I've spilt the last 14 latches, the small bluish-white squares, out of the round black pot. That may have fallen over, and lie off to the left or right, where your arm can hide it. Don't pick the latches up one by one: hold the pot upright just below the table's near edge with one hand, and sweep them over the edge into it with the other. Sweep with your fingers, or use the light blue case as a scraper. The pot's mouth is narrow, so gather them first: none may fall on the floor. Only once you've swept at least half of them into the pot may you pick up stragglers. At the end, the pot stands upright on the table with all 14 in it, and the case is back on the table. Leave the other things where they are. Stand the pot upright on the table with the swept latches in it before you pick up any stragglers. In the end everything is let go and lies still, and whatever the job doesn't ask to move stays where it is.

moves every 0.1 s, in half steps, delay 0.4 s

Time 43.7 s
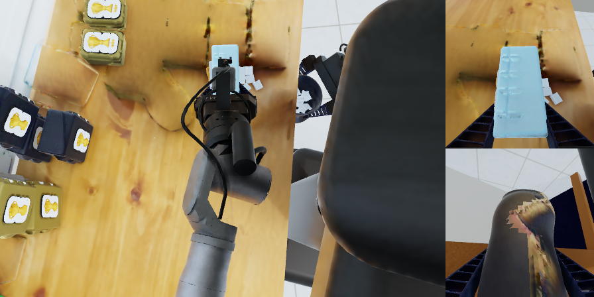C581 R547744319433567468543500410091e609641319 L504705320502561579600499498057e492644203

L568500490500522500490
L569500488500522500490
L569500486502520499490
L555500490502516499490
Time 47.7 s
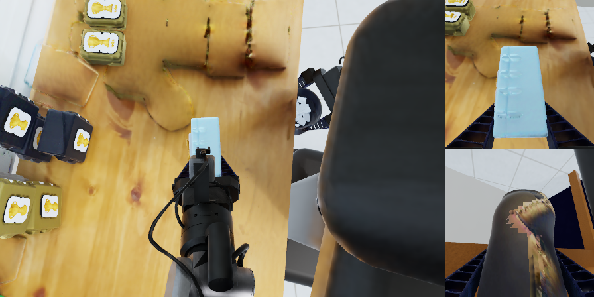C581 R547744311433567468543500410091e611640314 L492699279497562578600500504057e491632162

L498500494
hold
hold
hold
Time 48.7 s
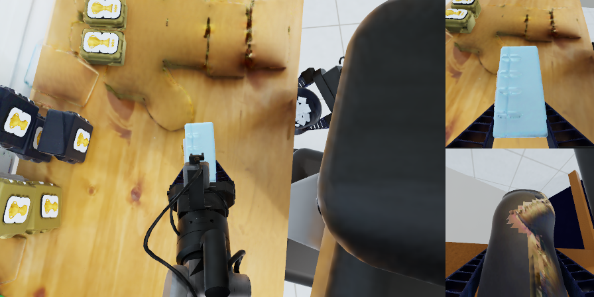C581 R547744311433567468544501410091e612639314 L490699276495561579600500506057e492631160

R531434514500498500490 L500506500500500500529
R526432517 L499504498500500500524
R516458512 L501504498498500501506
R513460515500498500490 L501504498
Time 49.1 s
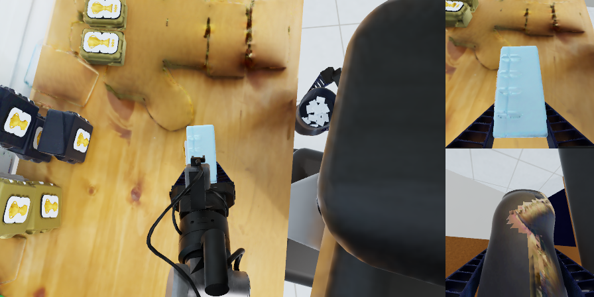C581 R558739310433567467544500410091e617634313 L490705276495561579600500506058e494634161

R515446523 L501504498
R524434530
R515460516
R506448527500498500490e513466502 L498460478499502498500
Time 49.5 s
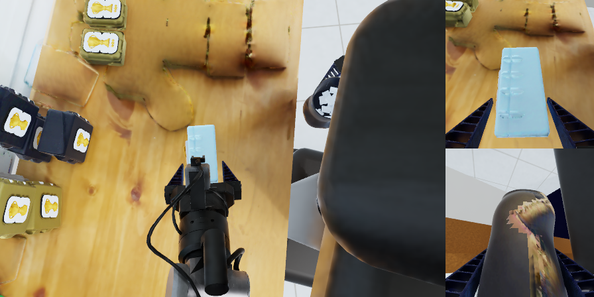C581 R563728313434567467545500411091e624624313 L490705276495562579600500506084e494634161

R502420541e517448509 L498420457501502496500
R484408557 L501404439500500500500
R464412553 L510408428501498504500
R446434543 L510446455
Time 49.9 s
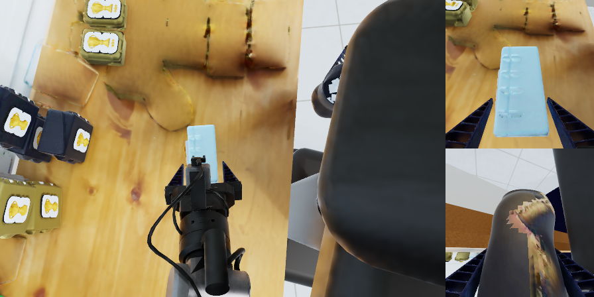C581 R566717317434567466545499411091e628615315 L490704275496562578600499506084e494632160

R445454531 L507482488
R441462526
R465476515
R460484512
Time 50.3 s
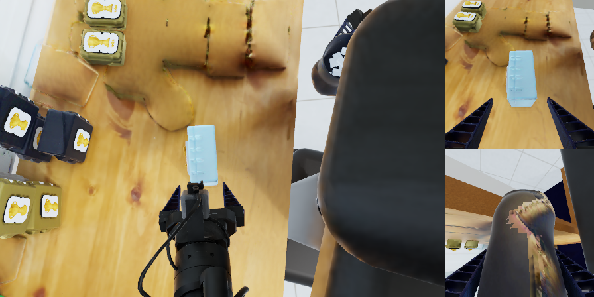C581 R562701327434567466546499411091e630605319 L490688263495562578600500506084e493619149

R444484517
R428478517e486510531
R457486511e492510515
R453492510
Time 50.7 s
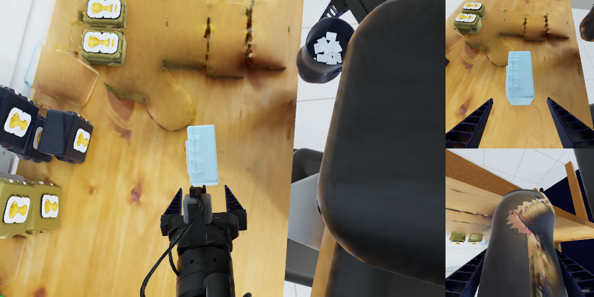C581 R552694331434567466546499411091e629601325 L491687262495562579600500506084e494617147

R439496512
R424492510
R456494505
R455502503501502502490
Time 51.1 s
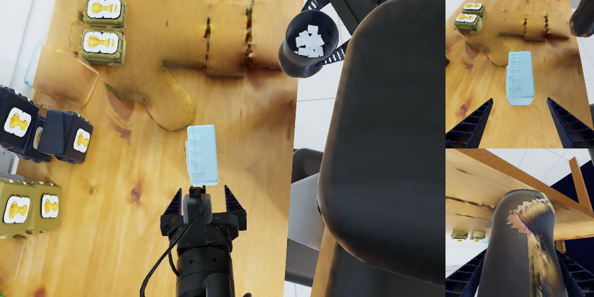C581 R542692334434567466546499411091e627602330 L491687262495562579600500506084e494617147

R439512506
R424512504
R447530503501502502490
R472550504
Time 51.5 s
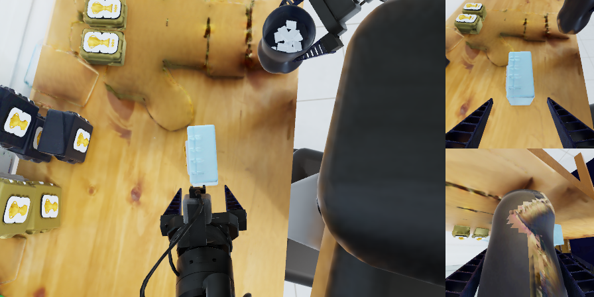C581 R531691336434567466545500411091e622604337 L491687262495562579600500506084e494617147

R490542503
R495522504
R499510502500502500514
R499504502500500500513
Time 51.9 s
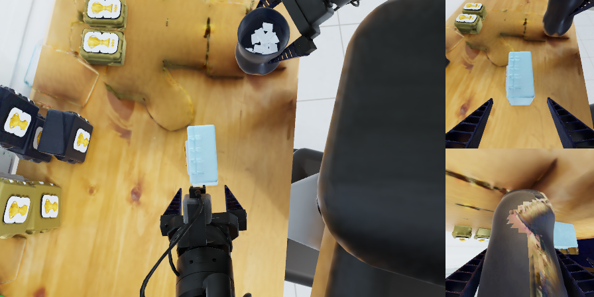C581 R519696336433567467544500410091e617609343 L491687262495562579600500506084e494617147

R499502504502500499511
R499502504
Re502506493
Re504508493
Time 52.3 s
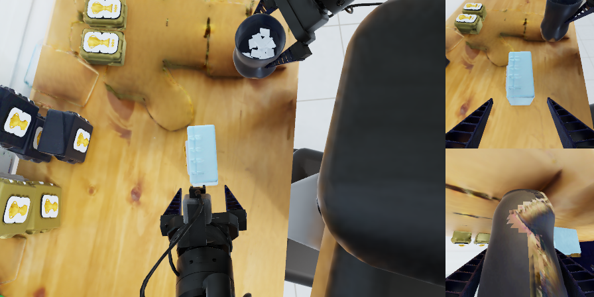C581 R518700336433566467544500410096e615613343 L491687262495562579600500506084e494617147

hold
R520480513
R540460521
R537466518
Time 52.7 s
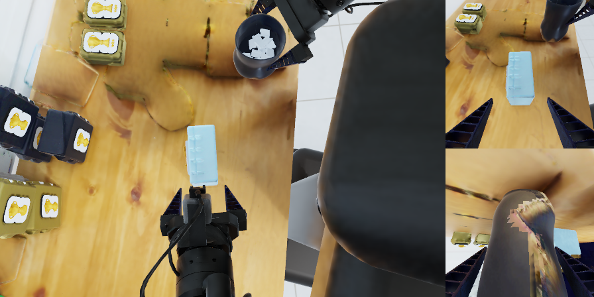C581 R518700336433567467544500410102e616613343 L491687262495562579600500506084e494617147

R536466516
R539464518
R537466520
R522482512
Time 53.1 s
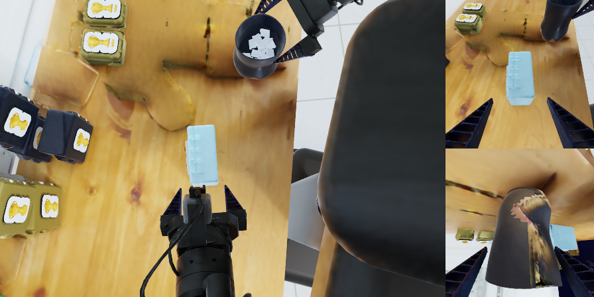C581 R523695339433567468544500410102e618609341 L491687262495562579600500506084e494617147

R519486509
R521484508
R522484510
R517486507
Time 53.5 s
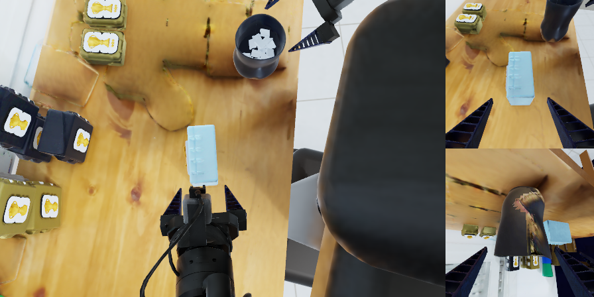C581 R529689342433567468544500410102e622604338 L491687262495562579600500506084e494617147

R514490506
R512492505
R512492505
R512492507
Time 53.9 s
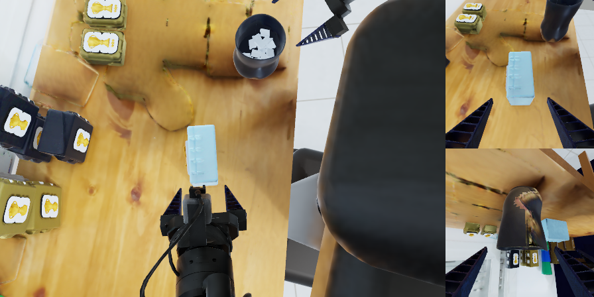C581 R532685344433567468544500410102e623601336 L491687262495562579600500506084e494617147

R514494506
R512496505
R507500504
R505500503
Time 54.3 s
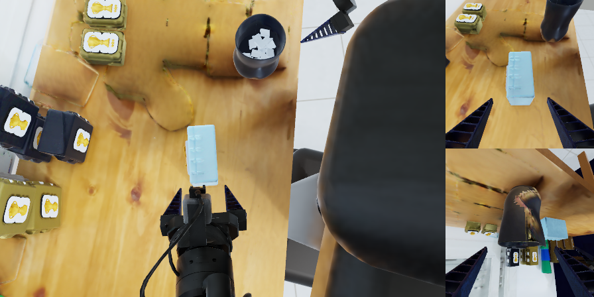C581 R534683344433567467544500410102e624600336 L491687262495562579600500506084e494617147

R504502501
R504502501
R504502501
hold
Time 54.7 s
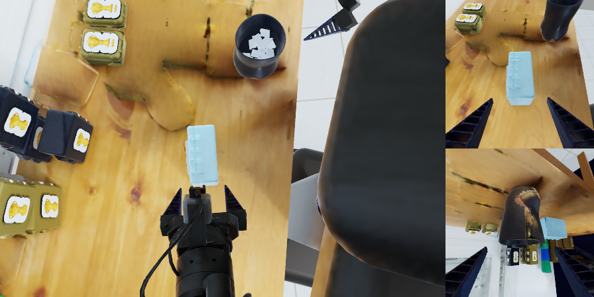C581 R535682345433567468544500410102e625599335 L491687262495562579600500506084e494617147

hold
hold
hold
hold
hold
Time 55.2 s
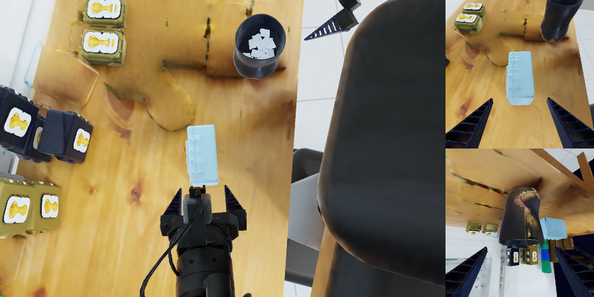C581 R536682345433567468544500410102e625599335 L491687262495562579600500506084e494617147

hold
hold
hold
hold
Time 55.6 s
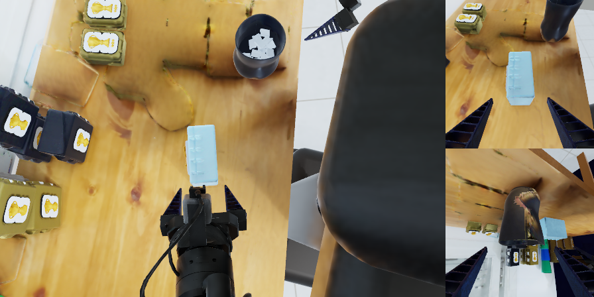C581 R536682345433567468544500410102e625599335 L491687262495562579600500506084e494617147

hold
hold
hold
hold
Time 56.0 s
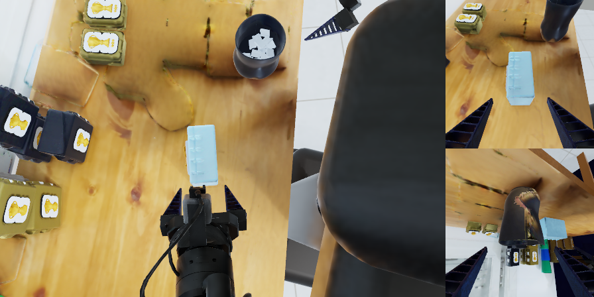C581 R536682345433567468544500410102e625599335 L491687262495562579600500506084e494617147

done
